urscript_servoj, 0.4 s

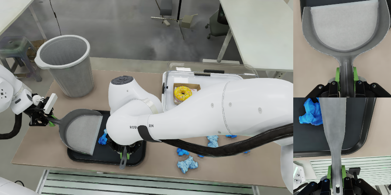R joints 32 14 30 -114 10 119 60, 218 108 80, -31 1 -95, -2 -100 -1, 21. L joints -14 -34 32 -158 -2 125 106, 338 447 91, 0 -32 -95, -100 1 0, 27. Camera -65 -3 823, 62 5 -79, 8 -100 0
servoj([0.5565, 0.2496, 0.5314, -1.9880, 0.1730, 2.0723, 1.0437]) # right
rq_move(194) # right
servoj([-0.2448, -0.5953, 0.5578, -2.7608, -0.0264, 2.1820, 1.8446]) # left
rq_move(177) # left

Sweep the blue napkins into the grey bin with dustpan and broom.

servoj([0.6453, 0.4291, 0.5201, -1.7505, 0.0798, 2.0112, 1.1538]) # right
rq_move(255) # right
servoj([-0.2504, -0.5861, 0.5622, -2.7604, -0.0306, 2.1915, 1.8478]) # left
rq_move(254) # left
